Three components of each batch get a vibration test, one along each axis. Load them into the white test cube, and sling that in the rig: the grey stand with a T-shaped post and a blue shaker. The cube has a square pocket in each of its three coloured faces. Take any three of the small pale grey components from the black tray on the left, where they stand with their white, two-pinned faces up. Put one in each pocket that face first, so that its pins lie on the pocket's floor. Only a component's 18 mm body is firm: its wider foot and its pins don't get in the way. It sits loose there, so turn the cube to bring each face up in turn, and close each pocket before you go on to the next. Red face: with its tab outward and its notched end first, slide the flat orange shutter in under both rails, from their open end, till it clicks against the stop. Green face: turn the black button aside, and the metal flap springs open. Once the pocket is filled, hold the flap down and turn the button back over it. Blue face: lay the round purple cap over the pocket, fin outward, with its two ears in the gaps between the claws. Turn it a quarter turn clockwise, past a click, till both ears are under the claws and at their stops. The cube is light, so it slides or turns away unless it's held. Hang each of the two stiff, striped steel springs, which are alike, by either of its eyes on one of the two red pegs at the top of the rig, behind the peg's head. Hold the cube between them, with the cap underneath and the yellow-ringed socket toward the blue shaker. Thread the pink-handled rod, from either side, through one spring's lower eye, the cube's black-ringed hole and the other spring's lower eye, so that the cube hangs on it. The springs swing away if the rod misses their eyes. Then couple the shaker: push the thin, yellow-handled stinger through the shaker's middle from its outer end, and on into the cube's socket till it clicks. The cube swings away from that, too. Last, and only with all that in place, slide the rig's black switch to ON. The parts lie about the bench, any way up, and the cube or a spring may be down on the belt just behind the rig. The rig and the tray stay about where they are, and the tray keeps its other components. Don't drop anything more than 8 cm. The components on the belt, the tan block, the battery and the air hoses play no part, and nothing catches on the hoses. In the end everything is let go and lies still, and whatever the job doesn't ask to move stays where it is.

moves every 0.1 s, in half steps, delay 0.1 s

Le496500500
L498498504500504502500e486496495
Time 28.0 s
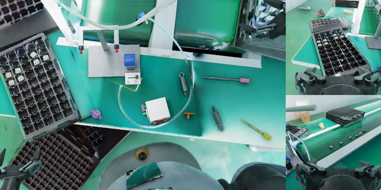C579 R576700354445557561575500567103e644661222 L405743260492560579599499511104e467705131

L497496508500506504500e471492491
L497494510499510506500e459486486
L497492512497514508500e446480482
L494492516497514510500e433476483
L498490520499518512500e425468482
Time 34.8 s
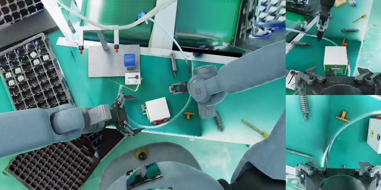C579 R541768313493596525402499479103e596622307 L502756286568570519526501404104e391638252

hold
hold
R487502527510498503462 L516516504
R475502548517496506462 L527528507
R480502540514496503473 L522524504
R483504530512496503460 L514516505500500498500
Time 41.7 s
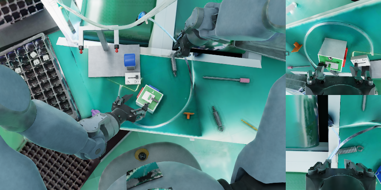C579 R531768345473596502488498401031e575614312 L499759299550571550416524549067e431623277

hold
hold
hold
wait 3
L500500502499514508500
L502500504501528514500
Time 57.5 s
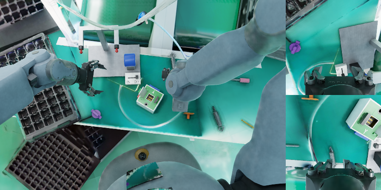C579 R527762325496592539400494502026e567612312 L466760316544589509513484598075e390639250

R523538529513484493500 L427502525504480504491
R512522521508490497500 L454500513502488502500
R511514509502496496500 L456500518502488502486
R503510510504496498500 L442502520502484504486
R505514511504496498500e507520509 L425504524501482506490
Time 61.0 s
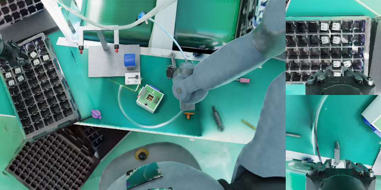C579 R531769332495588546400499491030e578626315 L397765336519598507460501592025e393642254

hold
hold
R501522514497498510500 L508528505
R501546526494498521500 L513554507
R513544526495502514500 L512550503
R510532519498500504500 L504530504
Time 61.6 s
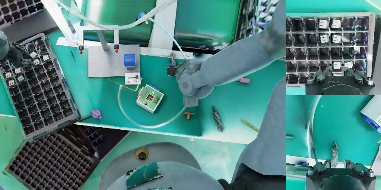C579 R531776335486589543401489490030e584630315 L399773336520598506460502592025e394646257

R498522516e518528500 L501518508
R499520512e518530500 L504522502
R499512506500502502476 L502512502500500502484
R500502502500502500476 L502506500498500502486
R500500500500500500485 L500500500498502500491
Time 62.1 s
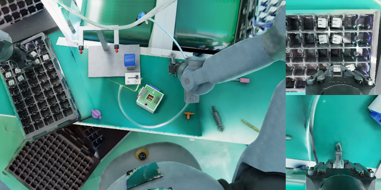C579 R531779337485589543401488490019e587635315 L399776337519598507460502592018e395650258

R498500500500500500491 L498500500500500500493
R498500500500500500491 L496500500500500500493
R498500500500500500491 L500500498500500500493
hold
hold
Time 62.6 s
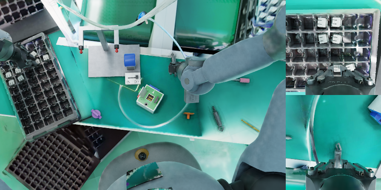C579 R531779337485589543401488490016e588635315 L399776337520598506460502592017e396650258

R500488500 L498488500
R500476500 L498476500
R502458500 L498450502
R502444498 L498434500
R500454498 L500446502
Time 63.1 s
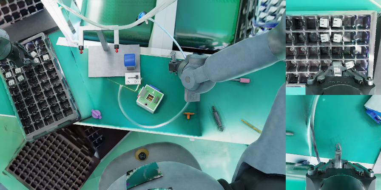C579 R530771338485589543401488490016e590631313 L399767337519598506460502592017e395645257

R500472498e526488487 L500470502e504470500
R504490496e521500492 L500488498e506482505
R498496500 L498494502
R500498498
hold
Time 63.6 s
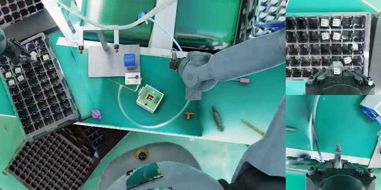C579 R530768337485589543401488490016e594628310 L399764337519598506460502592017e394641256

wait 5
R487488487497508514490
R473478471493518527490
R465472468491522531490
R463472468491522531490
R460472474491522529490
R461476472487522529490
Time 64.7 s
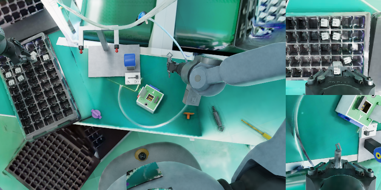C579 R523762330470587540408463511016e607632304 L399764337519598506460502592017e394640256

R458474476487524529490e547536473
R460476478487524527490e541538476
R456478479485524527490
R456478481485524527490
R455478483485524527490
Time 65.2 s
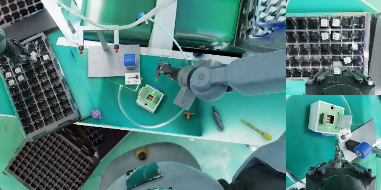C579 R513756325459583537423447534016e616639299 L399764337519598506460502592017e394640256

R457480484483524526490
R457480488483524524490
R455480487484526522490
R453480487484524522490
R453482487481522524490
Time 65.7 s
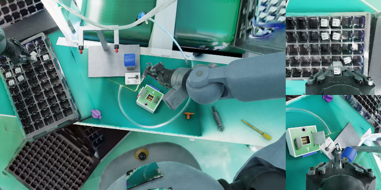C579 R501750321448578535450439561016e618646298 L399764337519598506460502592017e394640256

R453482491481524524490
R452484493482526522490
R452486495482524520490
R450486495482524520490e473510523
R452486499482526522490e467506527
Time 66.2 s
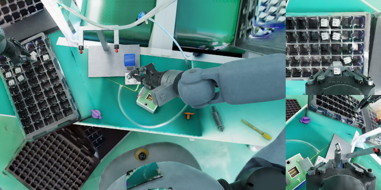C579 R489746319441573535476443579016e616653300 L399764337519598506460502592017e394640256

R450486499484524520490
R452488501484524520490
R450488501482524522490
R449490503482526522490e457508528
R447490505484526522490e448500535
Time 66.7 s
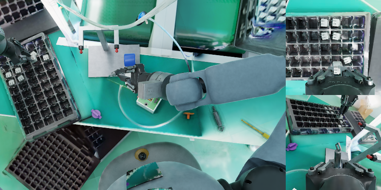C579 R475742319435566538511459590016e608659305 L399763337519598506460502592017e394640256

R449490507484524520490
R451494507484526520490
R449492509486526523490
R449496507484524522490e443508526
R450498513486524523490e437498530
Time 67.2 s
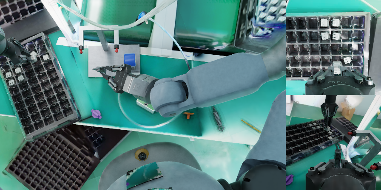C579 R463740321432559544540478589016e596664311 L399763337519598506460502592017e394640256

R456496518492522519490
R473504511493516513490
R475502507493512511490e460494516
R477500512495512512490e452482519
R479498512499510510490
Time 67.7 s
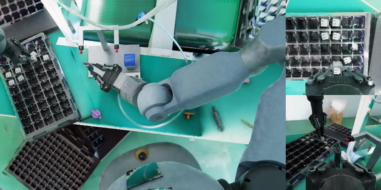C579 R455739324432553550554490584016e586665315 L399763337519598506460502592017e394640256

R485504511497510506490
R485504505495508506490e463484512
R485498505497506508490e458470514
R487498509500506504490
R489502509500508504490
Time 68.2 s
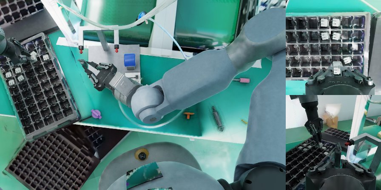C579 R451739326432550554561496579016e577661318 L399763337519598506460502592017e394640256

R489500505499504506490
R494502501e477480506
Re479476508
R496498502
hold
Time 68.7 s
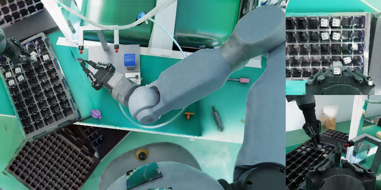C579 R450739327432548556563498578016e573660319 L399763337519598506460502592017e394640256

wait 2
R501504512500502498490
R504508522500504496490
R504504521
R501498514e483472504
R501498514e481466506
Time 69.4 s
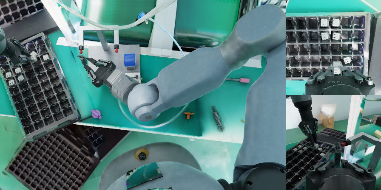C579 R451740330434549557564497577016e573659319 L399763337519598506460502592017e394640256

R500496516
R503500514
R502500516
R504500517
R503504512e492486501
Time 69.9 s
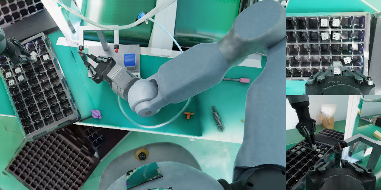C579 R450740333434549556564497577016e571655320 L399763337519598506460502592017e394640256

R501508506e486488503
R498504500
hold
hold
hold
R500500500498500498514 L521484488501488490490
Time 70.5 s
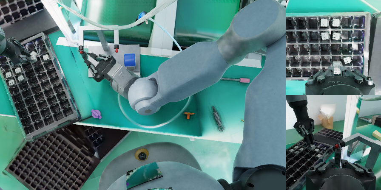C579 R451741334434549557564497577016e570653320 L399763337519598506460502592017e393640255

R500500500498500498512 L542466478500474480490
R518482484500500502509 L547462473498472476490
R538468466 L551466475498476476490
R533476469500498502500 L534478481500484484490
R530472465497488508500 L530480485499486486490
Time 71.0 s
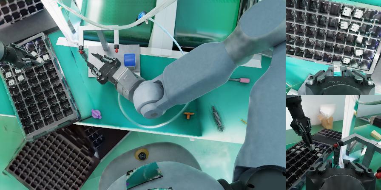C579 R456737330433549556564498577027e577650319 L409756332534593511443511581017e387637246

R538462462495482514500 L538476482498482482490
R541466468493486511500 L532478483498482484490
R540468462493484513500 L534478481496482481490
R543466456492478517500 L540474480494480479490
R540478468493484513500 L530480483496484483490e489494475
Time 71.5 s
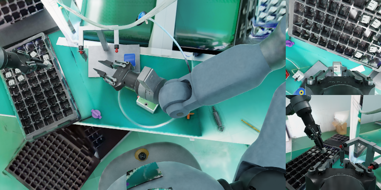C579 R465728319418542540548510587027e596645312 L418751327547587515432525569017e383637238

R539478470495484514500 L536478484496484481490
R545474456492476517500 L538476478494480479490
R539484472493484513500 L530484481496486483490
R539486474495484514500 L534482481494486481490
R544484460492478517500 L540476478492480477490
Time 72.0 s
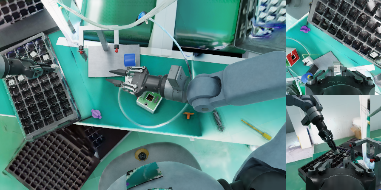C579 R474722309407531521528521593027e614643301 L426745323558579520428539557017e379637231

R538494480495486512500 L528486479494486483490
R538496478495484512505 L534486479492488481490e495494485
R546492461492476517505 L542480478488482477490e496494481
R538502480495486512500 L526488481491488485490
R538508480493486509500e523520476 L528486481492488483490
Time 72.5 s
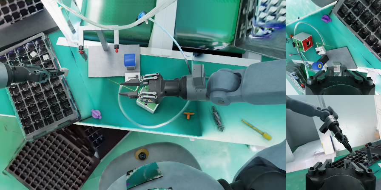C579 R485720300402520502508530595031e624645292 L435741317568570523429555543017e377638225

R546506459490476515500e520526478 L538480478488482477490
R538512480495486512500 L530490479492488483490
R523512494497494506500 L534488477490490481490e499494494
R517504490497492506500 L545478476487484472490e499492490
R511504495 L547480469485484470490
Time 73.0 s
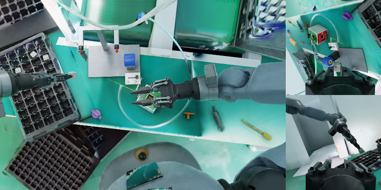C579 R492721293401510488492535593031e626648289 L443737313577559527436571529017e376639221

R502504502e509512487 L547480469483484470490
Re512512485 L550484467481486470490
L550484467481488470490e498502496
L550486467479488470490e500500502
L549484469481488470490
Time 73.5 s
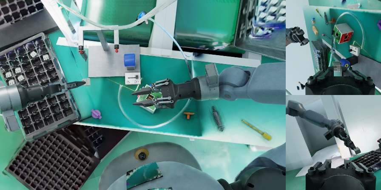C579 R493721293401509487491535593031e627650288 L457731306587539531458590506017e375641218

L549482469481490468490
L548486467479492468490
L547488469477494467490e504508521
L550490467477494467490e505506527
L547492469479496472490
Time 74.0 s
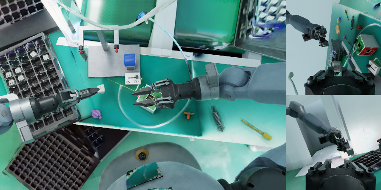C579 R493721293401509487491535593031e627651288 L470726298593517533487598486017e375644219

L541494472481496474490
Re507504493 L530496481486498480490
Re507504493 L524498482489500485490
L522496486489498485490e509502529
L521496488489498487490e511498531
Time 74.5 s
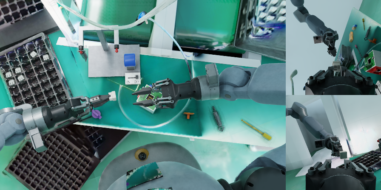C579 R493721293401509487491535593031e628651287 L477724294594506533503597475017e376647223

L517498490493500491490
L511496493495500491490
L511500493495500491490
L506500497497500494490e508498521
L506500499496500496490e510494523
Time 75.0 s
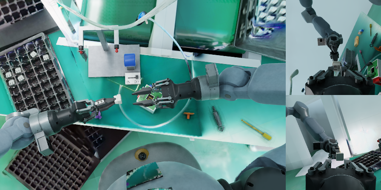C579 R493721293401509487491535593031e628651287 L481724291594499533512594469017e377648228

L506500499496498496490
L506498497497498494490
L505500494
Le505496511
Le505494511
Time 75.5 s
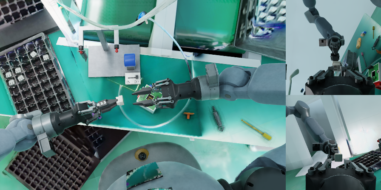C579 R493721293401509487491535593031e628651287 L482724290594497534515593467017e378648231

hold
hold
hold
R486502499
R474506497
R470504495
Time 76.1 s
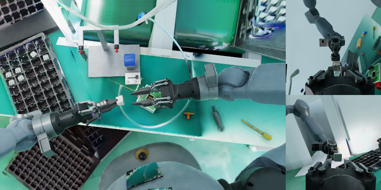C579 R490722293401510487491535593031e626652289 L482724290594497534515593467017e379647232

R476504496
R480502498
R486502499
R488500499
R486500499
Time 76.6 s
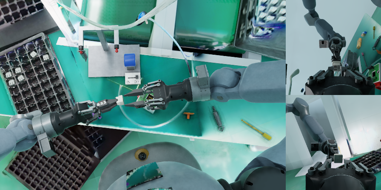C579 R486723292401510487491535593031e623653293 L482724291594497534515593467017e379647232

R482500498
R484500496
R490498497500500500476
R496498500500500500476
R498498498500500500485
